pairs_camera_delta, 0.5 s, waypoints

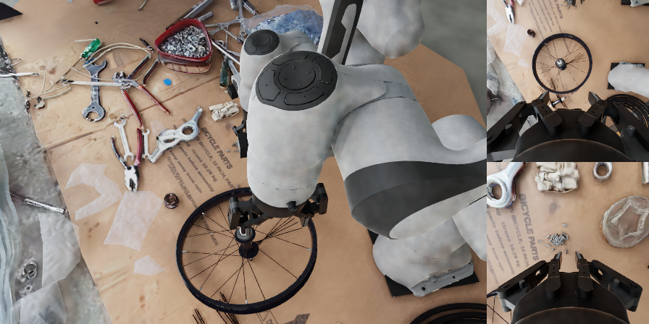R 35 -59 1017, 0 54 84, 90 -37 24, 30. L 51 101 607, 1 53 85, 99 -15 8, 85. Camera 861, 0 -55 -84

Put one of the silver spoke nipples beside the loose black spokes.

R: position x=-2 y=+20 z=+22 rotation rx=+0.1 ry=+0.2 rz=+0.1 grip=+1
